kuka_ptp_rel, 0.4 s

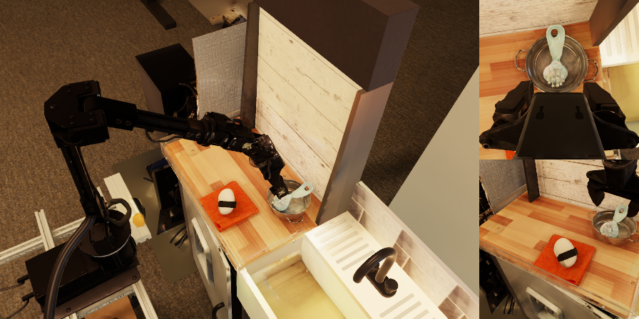R joints -13 3 28 2 35 -6, 334 -78 107, 42 -6 -91, -17 -99 -1, 55. Camera -3 -488 748, 35 57 -74, 85 -52 0

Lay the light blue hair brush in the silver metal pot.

PTP_REL {A1 -0.08, A2 -0.46, A3 0.37, A4 -0.14, A5 -0.26, A6 -0.12}
GRIP(55.7)
